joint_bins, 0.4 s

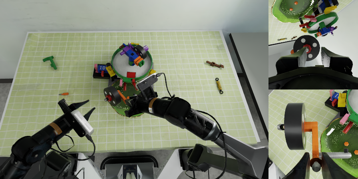R joints 54 70 -67 -1 44 23, 208 -9 288, 41 57 -71, 60 -76 -26, 15. L joints -29 36 -40 -17 35 42, 187 144 294, 69 -57 -45, 73 58 37, 28. Camera -3 1 868, 41 -4 -91, -4 -100 3

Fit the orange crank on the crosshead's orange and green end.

128 128 128 128 128 128 0 109 134 126 147 119 116 69
